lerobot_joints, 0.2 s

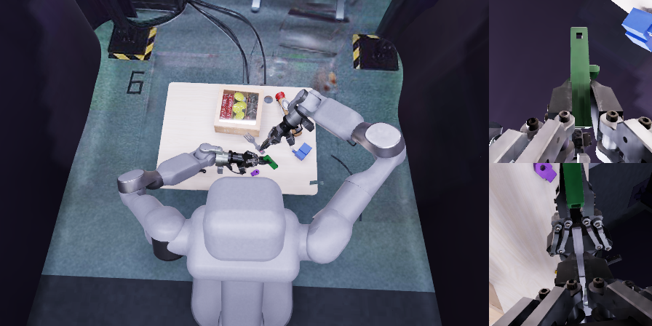R joints 39 52 -98 80 -105 21 66, 408 -58 182, -40 60 -69, -86 1 51, 8. L joints 20 -53 53 -80 110 4 -49, 371 -102 125, -3 -100 -5, 85 0 -52, 14. Camera -40 0 1374, 30 1 -95, 4 -100 0
{"right_j1.pos": 38.8, "right_j2.pos": 51.7, "right_j3.pos": -98.5, "right_j4.pos": 79.6, "right_j5.pos": -105.0, "right_j6.pos": 20.9, "right_j7.pos": 66.2, "right_grip.pos": 9, "left_j1.pos": 20.3, "left_j2.pos": -52.8, "left_j3.pos": 52.8, "left_j4.pos": -80.2, "left_j5.pos": 109.9, "left_j6.pos": 3.8, "left_j7.pos": -48.5, "left_grip.pos": 16}

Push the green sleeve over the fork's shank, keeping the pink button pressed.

{"right_j1.pos": 38.7, "right_j2.pos": 52.4, "right_j3.pos": -98.6, "right_j4.pos": 79.4, "right_j5.pos": -105.3, "right_j6.pos": 21.0, "right_j7.pos": 66.2, "right_grip.pos": 0, "left_j1.pos": 20.0, "left_j2.pos": -52.5, "left_j3.pos": 52.4, "left_j4.pos": -80.1, "left_j5.pos": 109.6, "left_j6.pos": 3.9, "left_j7.pos": -49.3, "left_grip.pos": 0}
